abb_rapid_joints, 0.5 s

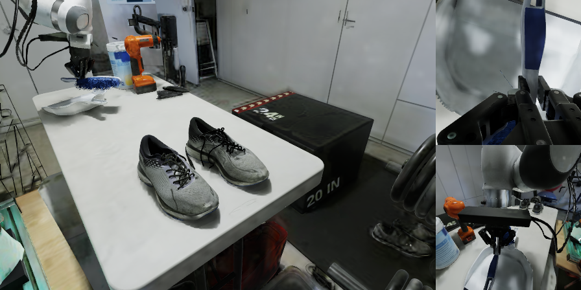R joints 27 30 23 -92 7 127 106, 447 557 112, -15 28 -95, 90 43 -1, 16. Camera 145 -606 436, 57 63 -53, 73 -68 -3
MoveAbsJ [26.8,30.4,23.4,-92.3,7.3,127.0,106.2], vmax, fine, tool0;
g_MoveTo 15.5;

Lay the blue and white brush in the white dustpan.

MoveAbsJ [34.3,35.8,23.2,-83.9,2.9,122.9,109.2], vmax, fine, tool0;
g_MoveTo 0.4;
